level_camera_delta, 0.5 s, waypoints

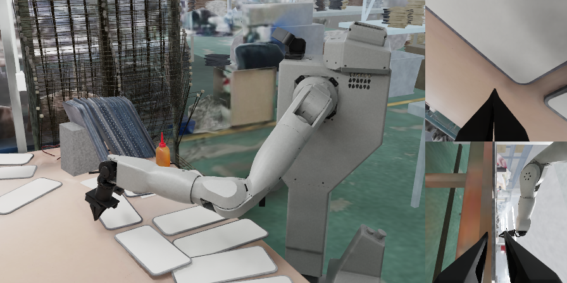R 79 887 1705, -43 -1 -90, 1 -100 1, 30. L -412 851 1539, -33 94 7, 85 33 -41, 0. Base. Head 25 57. Camera 895, 0 34 94, 100 0 0

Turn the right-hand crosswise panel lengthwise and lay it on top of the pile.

R503501501501500500470 L500515503 B500500500
